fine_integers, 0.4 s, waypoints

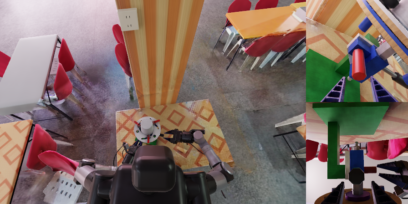R 344 -109 161, 19 85 -50, -97 22 0, 39. L 318 96 154, 92 -36 -16, -17 -73 66, 37. Camera 37 -32 1314, 48 2 -88, 0 -100 -2
34390,-10926,16087,-13688,17186,7920,3858,31760,9607,15402,19483,3561,14385,3700

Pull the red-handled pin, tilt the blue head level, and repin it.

35115,-8806,14899,-13644,17126,7913,4000,34044,8615,15139,19476,3541,14393,3800
